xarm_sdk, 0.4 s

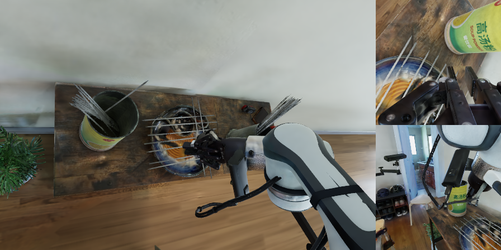R 509 -124 223, 20 56 -80, 69 50 52, 19. Camera 447 197 769, 20 -51 -84, -12 -86 49
arm.set_servo_cartesian([508.6, -123.8, 222.8, 146.9, -16.9, 136.3])
arm.set_gripper_position(186)

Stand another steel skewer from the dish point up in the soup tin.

arm.set_servo_cartesian([487.8, -206.7, 169.8, 164.0, 1.3, 161.4])
arm.set_gripper_position(181)
